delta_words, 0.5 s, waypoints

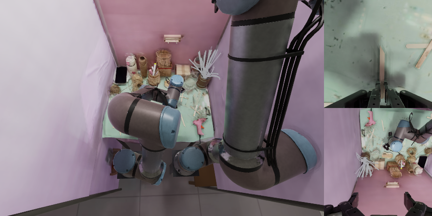R 220 275 483, -2 88 48, -100 -1 -2, 88. L 99 975 497, 0 100 0, -25 0 97, 9. Camera 999, 2 90 44, 100 -2 0

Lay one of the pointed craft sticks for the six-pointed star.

L right 1 down 7 cw 1 open 9
